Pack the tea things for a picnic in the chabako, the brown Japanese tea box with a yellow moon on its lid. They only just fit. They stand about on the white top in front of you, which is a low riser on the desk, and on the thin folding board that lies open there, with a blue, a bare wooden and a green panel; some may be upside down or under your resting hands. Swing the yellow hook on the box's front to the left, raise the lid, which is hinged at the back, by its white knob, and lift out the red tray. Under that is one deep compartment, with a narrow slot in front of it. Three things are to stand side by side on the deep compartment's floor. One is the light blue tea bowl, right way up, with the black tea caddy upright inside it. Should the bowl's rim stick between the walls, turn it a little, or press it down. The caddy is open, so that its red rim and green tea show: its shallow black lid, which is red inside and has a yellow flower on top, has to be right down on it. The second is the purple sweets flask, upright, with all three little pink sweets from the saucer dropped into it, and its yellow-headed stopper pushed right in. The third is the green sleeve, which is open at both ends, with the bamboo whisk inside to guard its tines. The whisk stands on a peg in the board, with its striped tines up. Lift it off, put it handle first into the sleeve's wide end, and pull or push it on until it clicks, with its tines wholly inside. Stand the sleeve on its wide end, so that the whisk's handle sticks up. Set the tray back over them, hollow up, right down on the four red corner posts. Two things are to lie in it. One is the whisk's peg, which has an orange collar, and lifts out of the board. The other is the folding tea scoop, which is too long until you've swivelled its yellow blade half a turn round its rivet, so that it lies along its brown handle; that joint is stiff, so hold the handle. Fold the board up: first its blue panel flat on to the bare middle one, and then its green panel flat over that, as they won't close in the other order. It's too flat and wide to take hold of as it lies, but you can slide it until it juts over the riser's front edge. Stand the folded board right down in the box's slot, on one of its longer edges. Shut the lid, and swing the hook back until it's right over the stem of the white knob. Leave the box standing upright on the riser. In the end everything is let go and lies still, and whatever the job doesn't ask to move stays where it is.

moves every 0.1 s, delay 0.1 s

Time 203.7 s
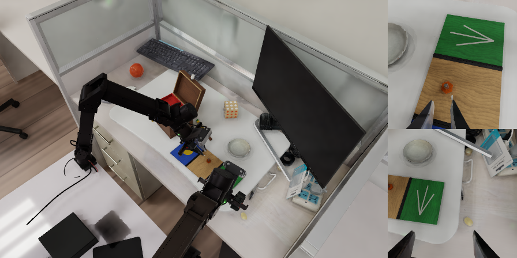C553 R531728364542571556581499441062 L512754414562570465451500413021

L506506497
L508506498
L507508497
L505507498
L505505499500499500500
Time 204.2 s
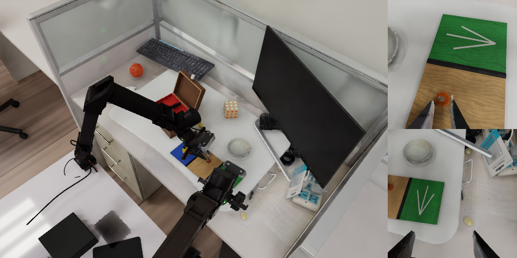C553 R531728364542571556581499441062 L515758412562570465450500413021

L505505499
L505505499
L504504499
L503503500
L502502501
